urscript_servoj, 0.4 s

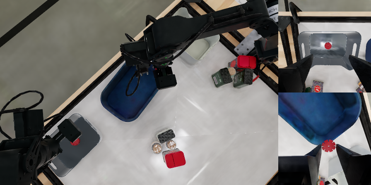R joints -34 121 107 -78 0 -3, 227 -131 109, -3 -2 -100, 85 -53 -2, 30. L joints 53 98 83 -73 -3 -37, 262 277 141, 7 1 -100, 0 -100 -1, 79. Camera 140 48 755, 11 -10 -99, -70 -72 -1
servoj([-0.5997, 2.1155, 1.8703, -1.3653, -0.0039, -0.0449]) # right
rq_move(158) # right
servoj([0.9297, 1.7095, 1.4545, -1.2705, -0.0592, -0.6372]) # left
rq_move(1) # left

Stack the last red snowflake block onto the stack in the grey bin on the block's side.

servoj([-0.7171, 1.9061, 1.5854, -1.2768, 0.0029, -0.3755]) # right
rq_move(191) # right
servoj([0.9292, 1.7095, 1.4545, -1.2705, -0.0592, -0.6386]) # left
rq_move(0) # left
